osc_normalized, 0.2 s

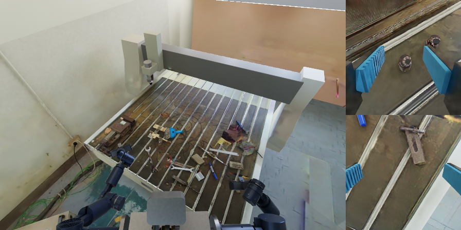R 310 -436 144, 29 -1 -96, -3 -100 0, 92. L 695 448 56, 64 30 -71, 41 -91 -1, 43. Camera -72 -34 1257, 69 1 -72, -1 -100 -3

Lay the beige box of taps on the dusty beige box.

[0.000, 0.000, 0.000, 0.000, 0.000, 0.000, -0.99, -0.015, -0.143, 0.028, -0.110, 0.016, 0.041, 0.09]
